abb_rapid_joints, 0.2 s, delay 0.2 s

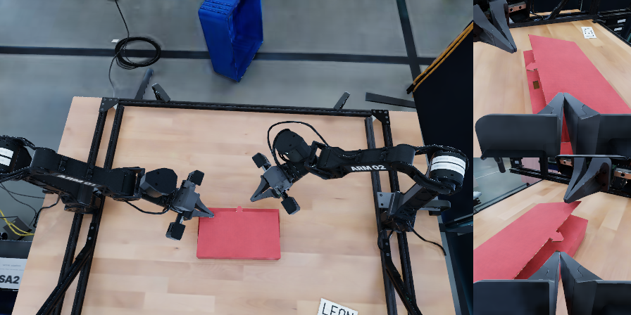R joints -17 98 47 12 -46 -29, 18 -38 118, -50 75 -44, 84 55 -1, 0. L joints 1 77 28 21 13 7, -35 83 119, -21 -85 -47, -97 24 0, 0. Camera -224 7 992, 38 1 -92, 5 -100 1
T_ROB_R: MoveAbsJ [-17.4,97.6,47.4,11.8,-46.0,-29.2], vmax, fine, tool0;
T_ROB_R: g_MoveTo 0.0;
T_ROB_L: MoveAbsJ [0.7,77.4,28.3,21.1,12.6,6.9], vmax, fine, tool0;
T_ROB_L: g_MoveTo 0.0;

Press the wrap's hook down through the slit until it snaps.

T_ROB_R: MoveAbsJ [-16.9,101.6,54.6,8.8,-48.4,-30.5], vmax, fine, tool0;
